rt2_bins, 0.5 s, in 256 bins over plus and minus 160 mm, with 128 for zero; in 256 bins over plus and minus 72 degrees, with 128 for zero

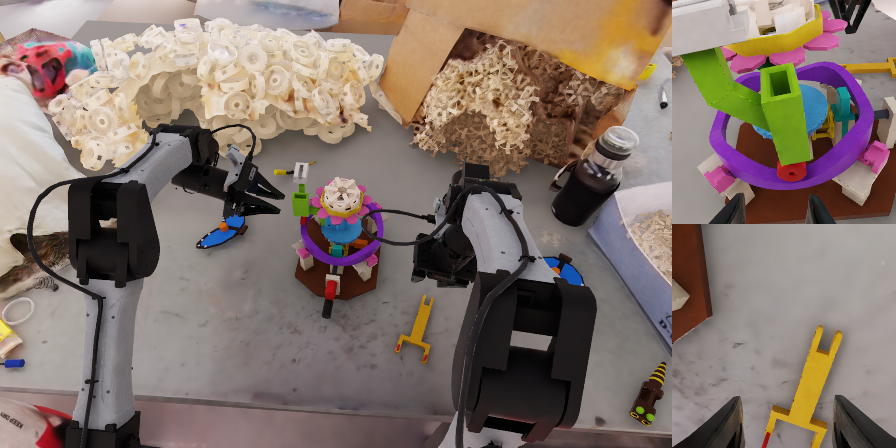R 350 -213 99, 7 20 -98, -2 -98 -20, 45. L 467 86 131, -2 -95 -32, -98 7 -17, 31. Camera -48 -95 761, 60 7 -80, 12 -99 0

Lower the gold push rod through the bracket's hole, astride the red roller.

0 100 136 109 120 137 119 138 128 127 127 128 128 128 178
